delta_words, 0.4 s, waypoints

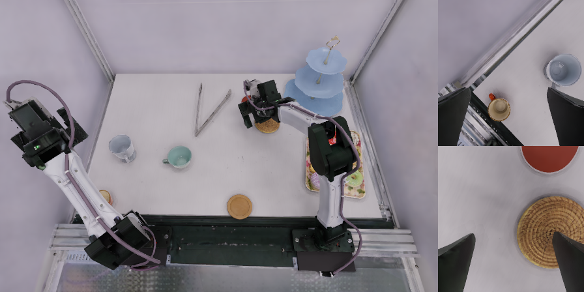R 127 878 644, -29 77 57, 88 -2 47, 86. L -474 639 388, -56 63 55, 70 1 71, 86. Camera 941, -2 86 50, 100 2 0

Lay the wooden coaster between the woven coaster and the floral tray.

R left 22 up 27 near 175 tipnear 2 ccw 25 tipright 3 open 1 L right 0 tipaway 0 open 1
